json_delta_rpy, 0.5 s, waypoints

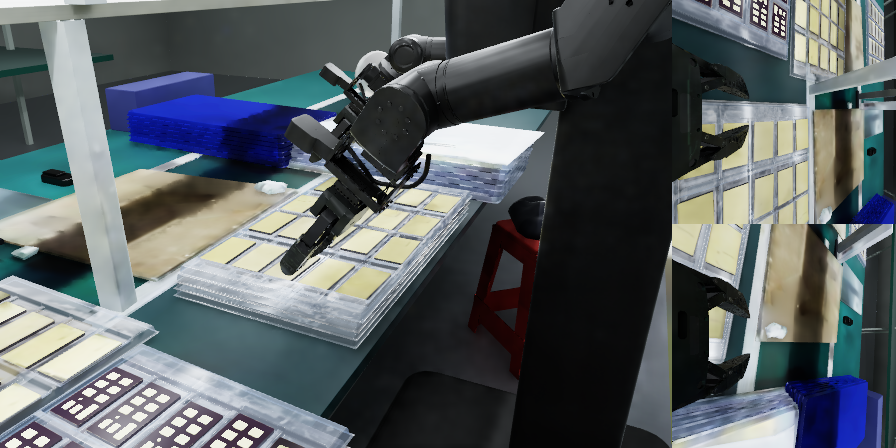R 426 -273 99, 64 8 -76, 13 -99 1, 70. L 184 264 101, 58 -2 -82, -4 -100 0, 54. Camera -225 979 516, 40 -83 -39, -90 -43 0

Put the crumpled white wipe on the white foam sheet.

{"right": {"position": {"x": 75.2, "y": 29.8, "z": -31.7}, "rotation": {"roll": 0.2, "pitch": 0.5, "yaw": 1.4}}, "left": {"position": {"x": 0.0, "y": 0.2, "z": -0.1}, "rotation": {"roll": 0.0, "pitch": 0.0, "yaw": 0.1}, "grip": 0.58}}
